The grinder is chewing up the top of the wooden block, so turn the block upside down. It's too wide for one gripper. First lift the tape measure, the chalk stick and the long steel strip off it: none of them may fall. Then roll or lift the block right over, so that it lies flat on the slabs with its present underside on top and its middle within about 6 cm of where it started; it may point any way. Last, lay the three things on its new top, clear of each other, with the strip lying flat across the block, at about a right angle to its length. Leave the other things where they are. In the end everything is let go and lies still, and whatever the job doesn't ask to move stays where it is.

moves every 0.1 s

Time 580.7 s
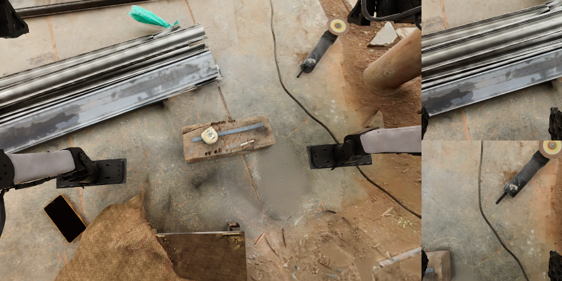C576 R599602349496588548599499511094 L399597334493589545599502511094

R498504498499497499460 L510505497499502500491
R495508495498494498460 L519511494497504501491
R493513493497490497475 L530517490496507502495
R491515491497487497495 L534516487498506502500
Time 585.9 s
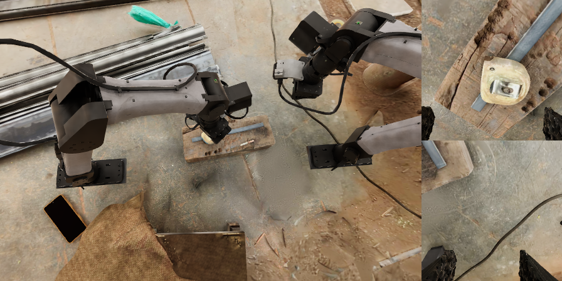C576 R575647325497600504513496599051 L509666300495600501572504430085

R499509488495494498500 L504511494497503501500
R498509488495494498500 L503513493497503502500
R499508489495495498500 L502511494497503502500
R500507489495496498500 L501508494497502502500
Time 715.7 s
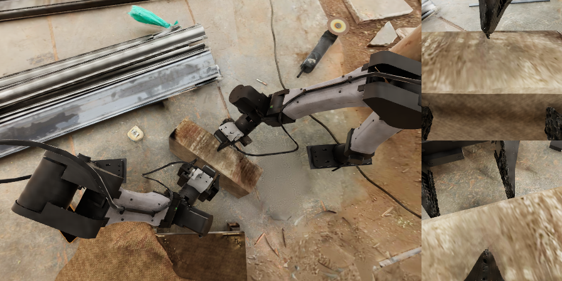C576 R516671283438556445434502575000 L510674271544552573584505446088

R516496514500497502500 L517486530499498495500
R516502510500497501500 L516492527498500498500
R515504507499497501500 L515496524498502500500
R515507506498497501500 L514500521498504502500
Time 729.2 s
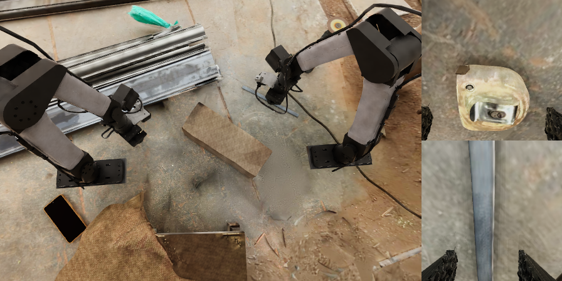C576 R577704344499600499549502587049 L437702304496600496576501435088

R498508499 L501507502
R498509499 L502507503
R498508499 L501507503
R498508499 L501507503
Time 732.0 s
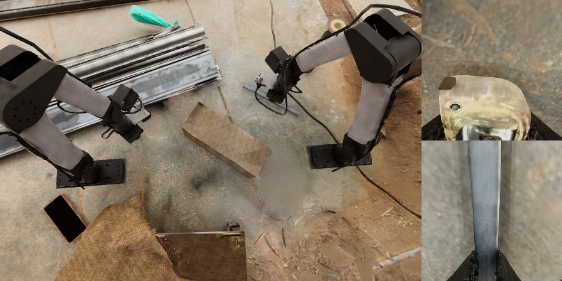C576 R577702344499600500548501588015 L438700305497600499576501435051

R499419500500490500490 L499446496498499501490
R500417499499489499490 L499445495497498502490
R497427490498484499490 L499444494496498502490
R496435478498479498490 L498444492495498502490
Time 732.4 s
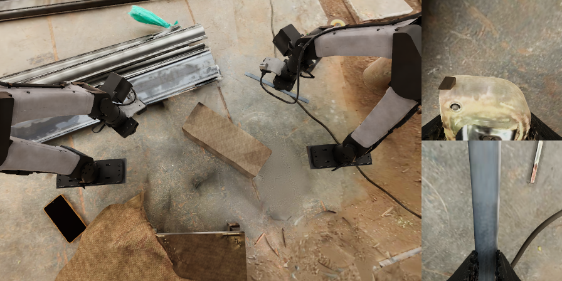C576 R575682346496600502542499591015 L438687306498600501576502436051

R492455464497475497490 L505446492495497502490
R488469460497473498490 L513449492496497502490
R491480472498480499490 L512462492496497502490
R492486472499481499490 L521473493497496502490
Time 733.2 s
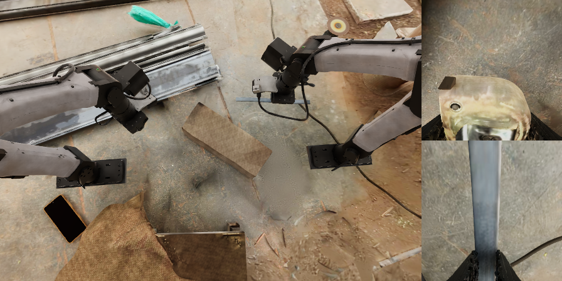C576 R567673328500600499500501600015 L451671304496600496578501437051

R492489474500482501490 L533491505501493500490
R489489472500481501490 L537490506502493500490
R489490471500480501490 L541490508502492499490
R491491474500482501490 L536490507502493499490
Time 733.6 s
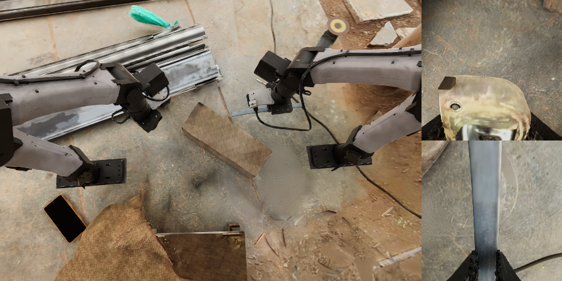C576 R563673320500600499481501598015 L461671305495600495579501439051

R491490472500481501490 L538491506502493499490
R489490471500480501490 L541491505502492499490
R491490475500482502490 L537491505502494500490
R490490473500481501490 L539491504502494500490
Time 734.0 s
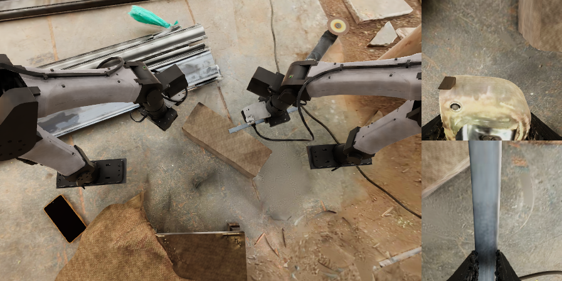C576 R559673312500600499463501593015 L473671307495600496582501442051

R490490472499480501490 L539491504502493500490
R491490476499483502490 L533491503502494500490
R489490473499481502490 L536491502502494500490
R487490472500480502490 L538491502501493501490
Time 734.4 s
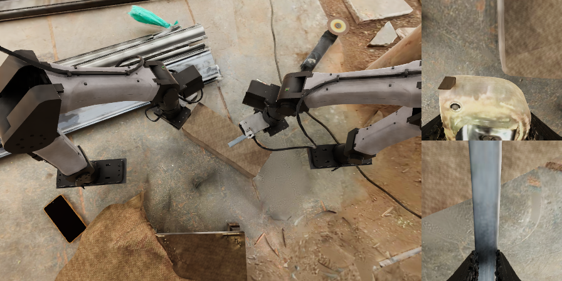C576 R556673305501600499448501585015 L483671308496600496584501445051

R488490475500482502490 L534491503501494501490
R486490473499481502490 L536492502501494501490
R484490473499480501490 L536492500501494502490
R484490477499482502490 L531492500501495502490
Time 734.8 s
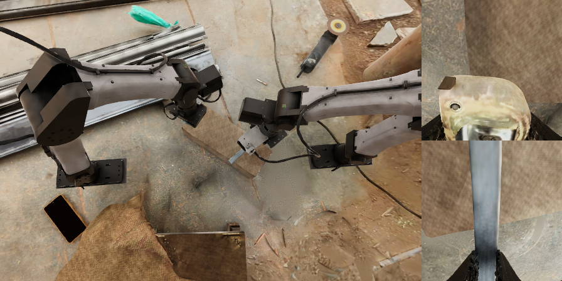C576 R552672296500600499433501574015 L495671310497600497585501448051

R483493475499481501490 L528498499501496502490
R485497477499482500490 L521502498501495502490
R484499476499482500490 L520505499501495502490
R487502482499486501490 L515506499501496502490
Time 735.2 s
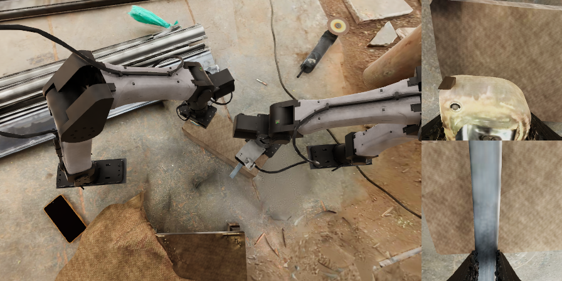C576 R549674289502600499421502562015 L501675310495600496587502450051

R489504490499491502490 L512504499502497501490
R488506494499494503490 L510501500502498500490
R488506495499494503490 L510500501503499499490
R490507494499494503490 L511500502503499498490
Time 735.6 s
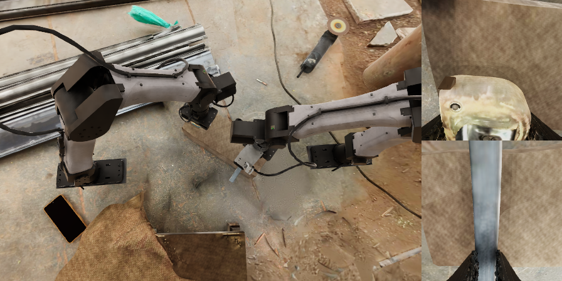C576 R547676287502600499419502558015 L502677310494600495587503451051

R492506494499495502490 L511501502503499498490
R493507494499495502490 L510502501503499499490
R495508494499495501490 L509504500
R496506495499496501490 L508502500
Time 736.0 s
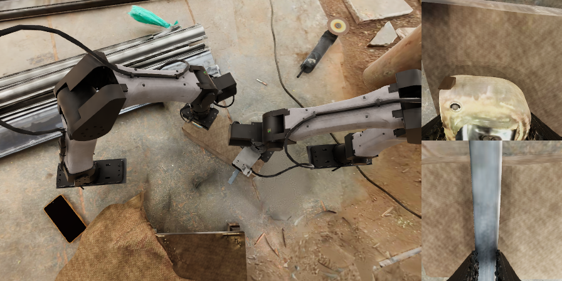C576 R546678287501600499418501557015 L503679310494600495587503451051

R498504496499496501490 L508500500
R498501497499497501490 L507498500
R499501497499497501490 L507498500
R499500497499497501490 L506498499
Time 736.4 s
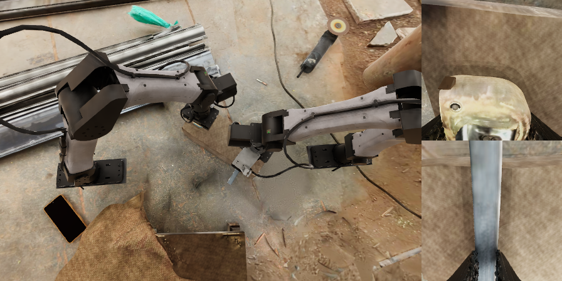C576 R546679287501600499417501556015 L503679310495600495587502451051

R499500497499497501490 L506498499
R499500497499497501490 L506498499
R498499497499497501490 L506498499
R498499497499497501490 L506498499
R498499497499497501490 L506498499
R498499497499497501490 L506498499
R498499497499497501490 L506498499
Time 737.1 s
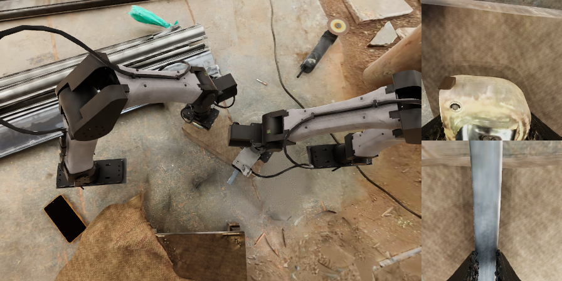C576 R546679287501600499417501556015 L503679310495600495587502452051

R498499497499497501490 L505498500
R499499497 L504497502
R499499497 L504496504
R499499498 L503496505
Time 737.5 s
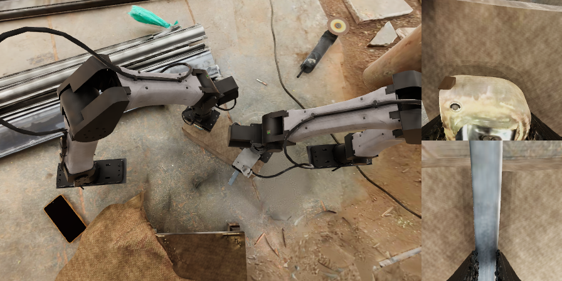C576 R545679286500600499416501554015 L504680308494600495588503452051

R500499498 L503496505
R500499498 L503496505
R500499498 L503496505
R500499498 L503496505
R500499498 L502497504
R500499498 L501498503
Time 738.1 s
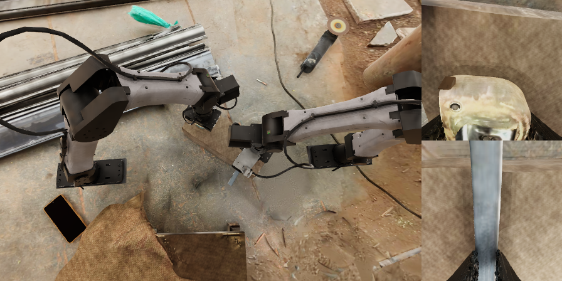C576 R545679286500600499416501554015 L505679309495600496588502452051

R500499498 L499499502
hold
R499499499
R499499499
R499500499 L499503501
R499503499 L499505501
R499503499 L500506501
R499504499 L500509501
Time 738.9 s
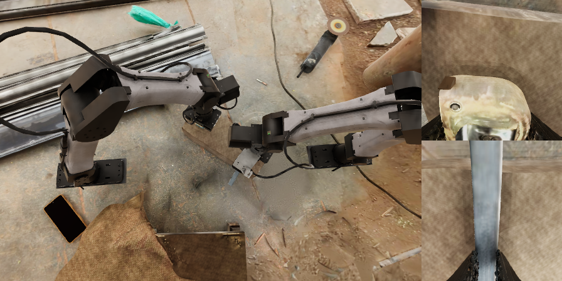C576 R545680286500600499416500554015 L505679310495600497588503452051

R499506499 L499510501
R500506499 L499509500
R501507499 L498510500
R501508499 L497512499
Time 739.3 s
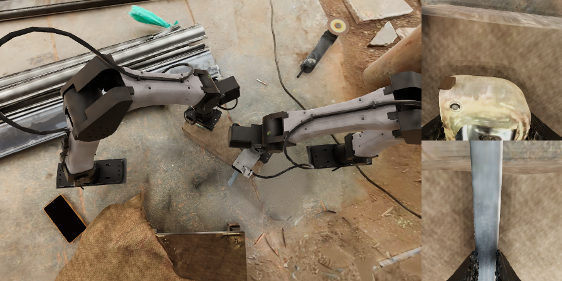C576 R545681286499600500416499554015 L506681310496600497588502452051

R501508499 L496512499
R501508499 L494513498
R500509499 L493514497
R500508499 L493514497
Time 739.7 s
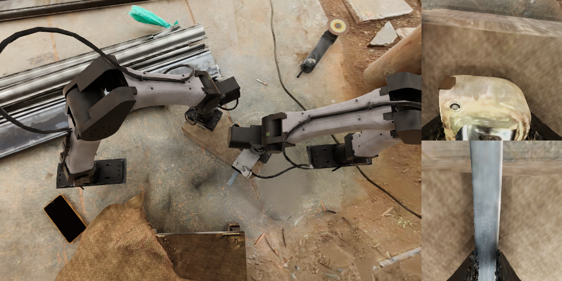C576 R545682286499600500416500554015 L507682310497600498588502452051

R500508499 L492515497
R501508499 L492516497
R501507499 L492517497
R501509499 L491520496
R500500500500500500490 L500500500500500500490
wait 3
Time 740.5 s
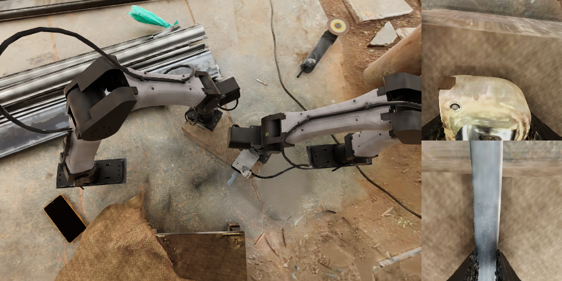C576 R545683286499600500416500554015 L507683310497600498588502452051

R499498500500500501537 L501499501500500500534
R499495500500500501537 L501497500500500500534
R499495500500500500528 L501497500500500500528
R499495500 L498498499
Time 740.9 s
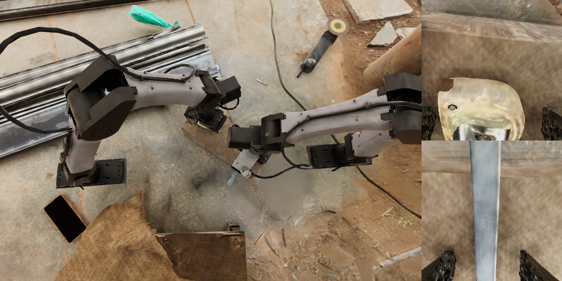C576 R545683286499600500416499554051 L508682311498600498588501452083

R499488500500504500500 L497495498
R499481501500508500500 L497491498
R502470508500515500500 L497478498
R503459516500522501500 L496466498
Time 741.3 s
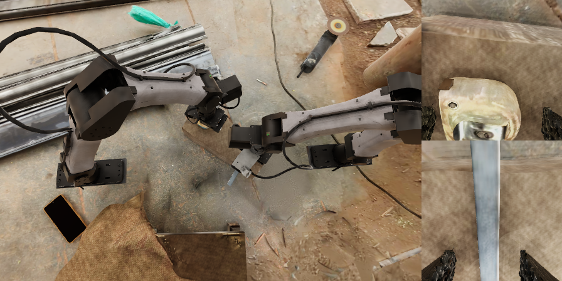C576 R545680286499600500419500558051 L508680311498600498588501452083

R506462529500526501500 L493458497
R511471540499529500500 L490453496
R513483533499523498500 L488458496
R514488532499521498500 L481461497
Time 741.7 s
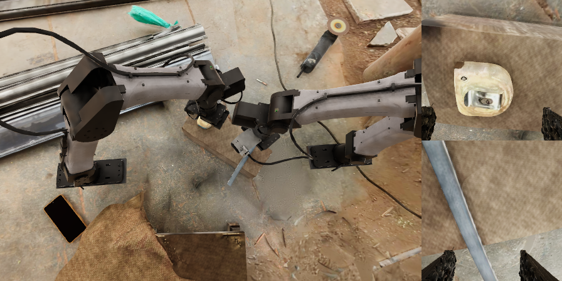C576 R547674296498600500434499575051 L508673312497600498588502452083

R513489534499520499500 L474466497
R511489531499518500500 L473471497
R512489535499520500500 L464479498
R512489536499521500500 L457486498
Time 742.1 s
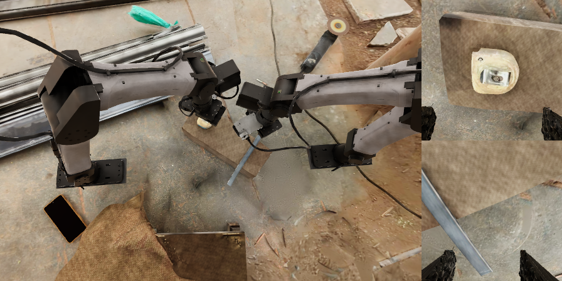C576 R551674307498600500449499586051 L503665312499600499589501453083

R510489530499518500500 L460491497498502502500
R510489534499520500500 L462490499
R510489537499521500500 L463489499
R508490532499519500500 L468489499500503499500
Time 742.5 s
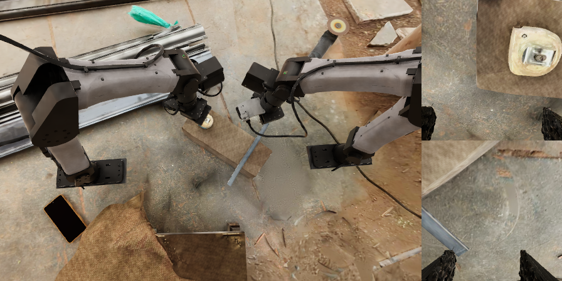C576 R554673316497600501463498593051 L494665312496600497589502454083

R511493535498520499500 L469489500501503498500
R513497535497521498500 L468490500501503498500
R511498530497518498500 L470492499500503499500
R512498533497520498500 L469491501500503498500
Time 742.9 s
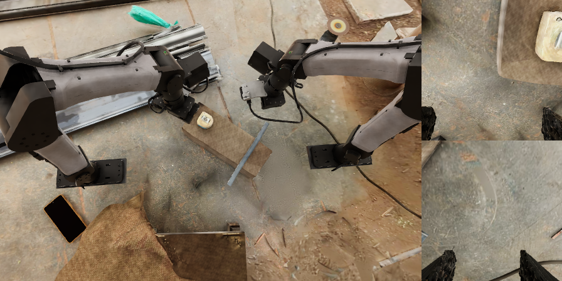C576 R558672329497600502483498599051 L484663312496600497589502454083

R512497534497521498500 L467492501501503498500
R510497530497519498500 L469493498500503499500
R513498533496520498500 L469492498500503498500
R515498534496521498500 L468493499501504498500
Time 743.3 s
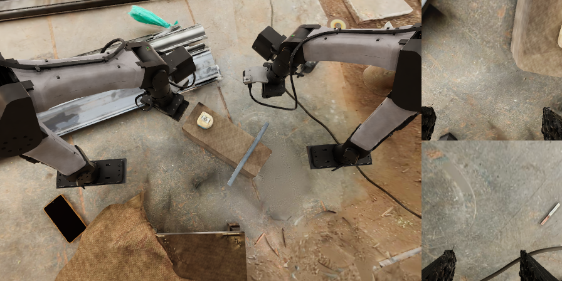C576 R560672338497600502498498600051 L477661313497600498589502455083

R513498530496519499500 L469495497500504499500
R514498531496521499500 L468494498500504499500
R514498532496521499500 L468494498500504498500
R511498528496519499500 L469495496500504499500
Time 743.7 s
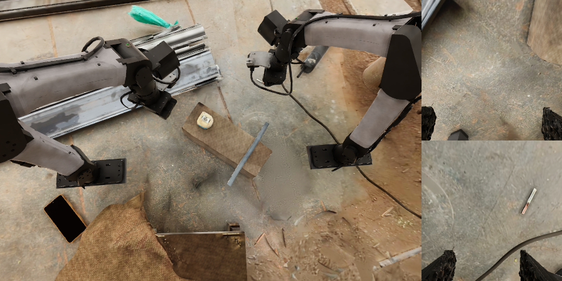C576 R563672351497600503518498598051 L467660314497600498589502455083

R513500531496521499500 L468495495500504499500
R514501532495522499500 L467495494500504499500
R512501528495520499500 L469496493499504500500
R513513524495518499500 L466496494499504500500
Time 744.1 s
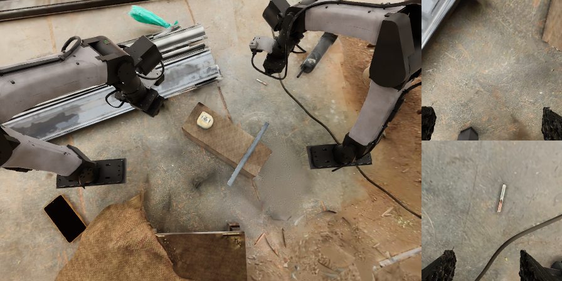C576 R566673362497600503536498593051 L459659316498600499589501455083

R512524519495517499500 L463496493498504500500
R508524512495513499500 L467498490498504500500
R504530510497510500500 L465497489497505500500
R499532510500507502500 L463497488497506500500
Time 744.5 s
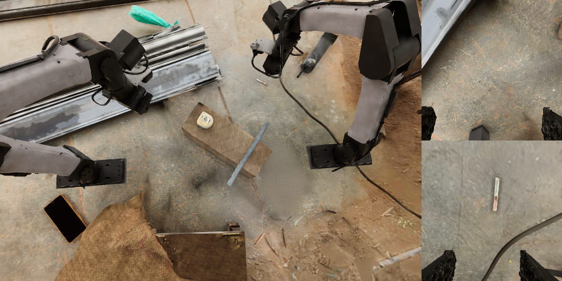C576 R569681364500600499544501590051 L450657317498600500590502455083

R498525510501506503500 L469498488497505501500
R500530506500505502500 L470498486497505501500
R502532503499505501500 L473498486497506500500
R502534502499504501500 L470499486497504500500
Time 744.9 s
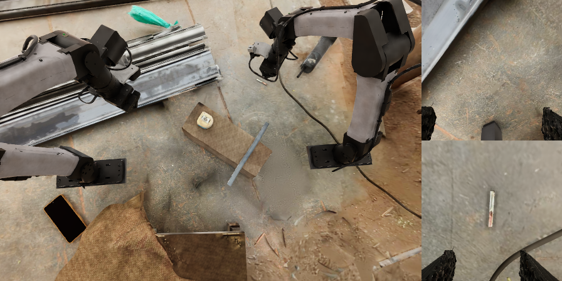C576 R568689365499600500544500590051 L442656318498600501589502455083

R503526501499504501500 L478500486497504500500
R502522502499504501500 L483500485497505500500
R501519503499504502500 L485501485497505500500
R501520502499504501500 L483500486497504500500
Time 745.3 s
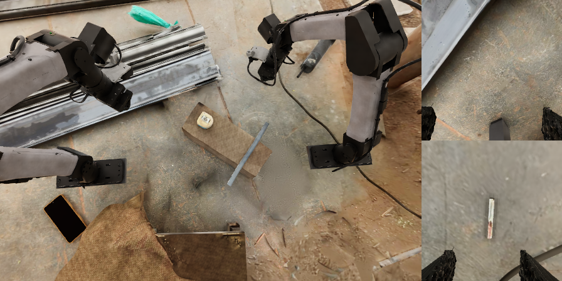C576 R568693366499600501544500590051 L438656318498600501589502455083

R503520500498504501500 L484500486497504499500
R504518499498504501500 L486500485497504499500
R504517499498504501500 L488501485497503499500
R503517499498504500500 L489501485496503499500
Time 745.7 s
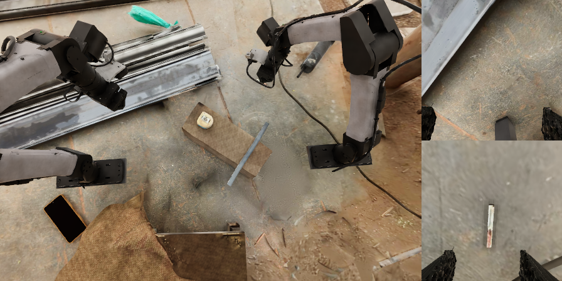C576 R567697366498600501544500590051 L434656319498600501589503454083

R504518499498504500500 L489501485496503499500
R504515499497504500500 L491501485497503499500
R504512499498504500500 L495501485497503499500
R504509499498504500500 L497501485497503499500
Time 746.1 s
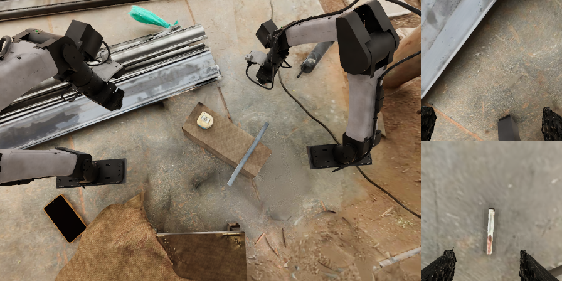C576 R567700366499600501544500590051 L432655319497600500589503454083

R504507499498504501500 L497501485497503499500
R504507498498504500500 L497501485497503499500
R504507498497504500500 L497501485497502499500
R504507498497504500500 L497501485497502499500
R504507498497504500500 L497501485497502499500
R504507498497504500500 L497501485497502499500
R504507498497504500500 L497501485497502499500
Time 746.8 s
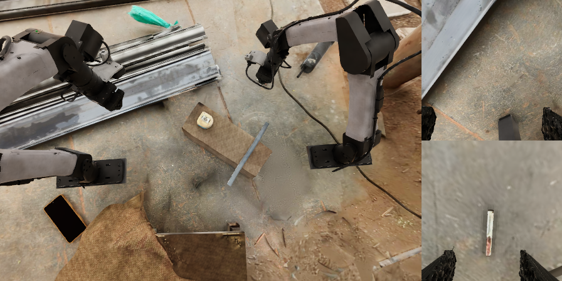C576 R567700366498600501545500589051 L432656318497600500588502453083

R504507498497504500500 L497501485497502499500
R504506499498504500500 L498501487497502499500
R503503500499503500500 L499501492
L501501496
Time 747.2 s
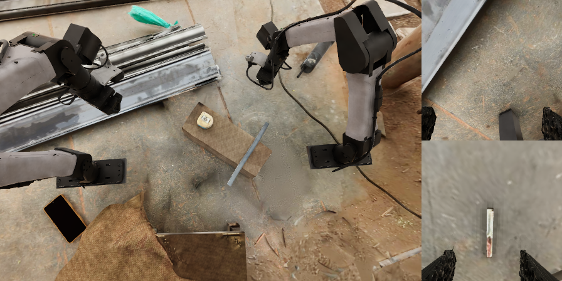C576 R569702365499600499547501588051 L431655315497600499588502452083

L501501497
L502501497
L502501498
L502501498
L502501498
L502501498
L502501498
L502501498
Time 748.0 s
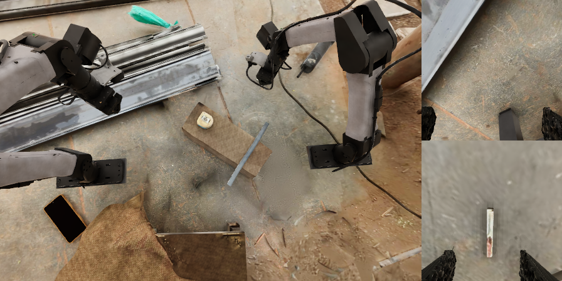C576 R568702365499600499548501588051 L431656315497600498588502452083

L501501498
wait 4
R500502500
R500505500500499500500
R500507500
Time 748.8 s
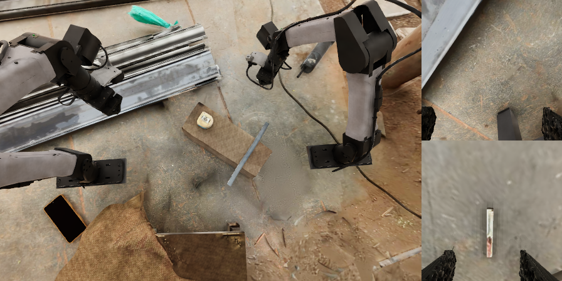C576 R568702365499600499548501588051 L431656315498600497588500452083

R500509500
R500511500500498501500
R500510500
R500510500
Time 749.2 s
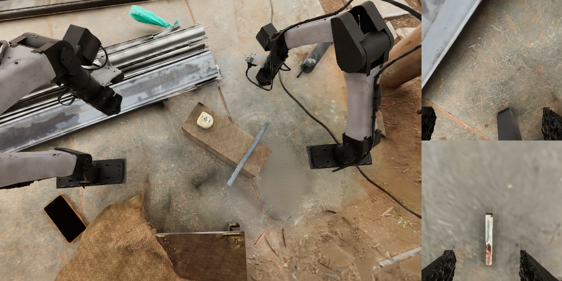C576 R568704366498600499548502588051 L431656315498600497588500452083

R500511499
R500511498
R501512498
R501512498
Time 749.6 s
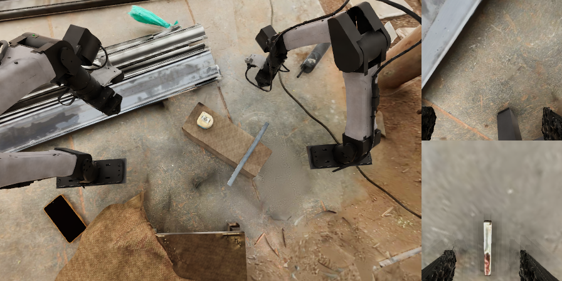C576 R568707366498600499548502588051 L431656315498600497588500452083

R501511498
R501512498
R501512498
R500500500500500500500
R500500500
R500499500
hold
R499498500
R499497500
R500496500
R500495500
R500494499
R500494499
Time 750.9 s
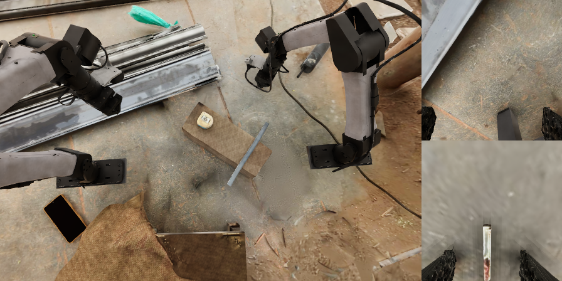C576 R568708366498600499548502588051 L431656315498600497588500452083

R500496500501500500460
R500499500501500500460
R500499499500500500468
R499499499500499500488
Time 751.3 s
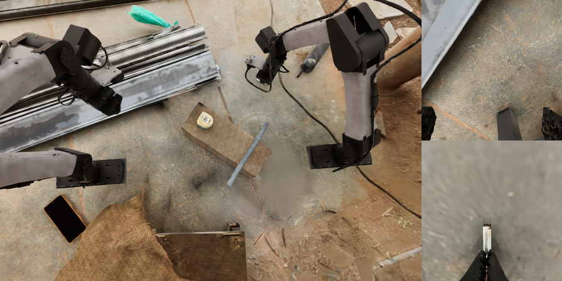C576 R568708366498600499548502588004 L431656315498600497588500452083

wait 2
R500484499
R500470499
R500447499500498500497
R499424500501497500497
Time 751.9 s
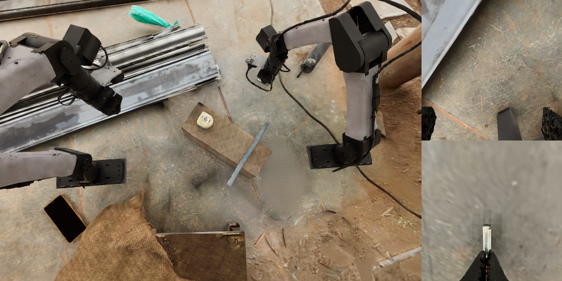C576 R569705365499600497548503588004 L431656315498600497588500452083

R497408503502496501497
R497427504502496501497
R500431498501495500497
R496444476498493498497
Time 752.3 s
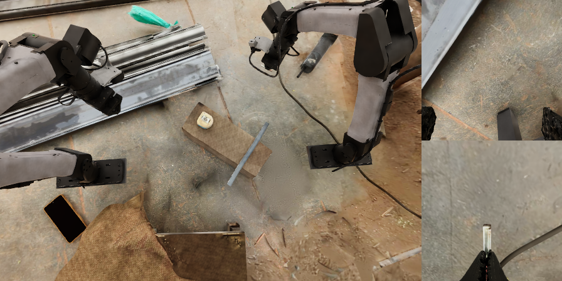C576 R567683367496600501547501588004 L431656315498600497588500452083

R487445460498490498497
R479454455500489499497
R475468450500489499497
R480484448498491498497
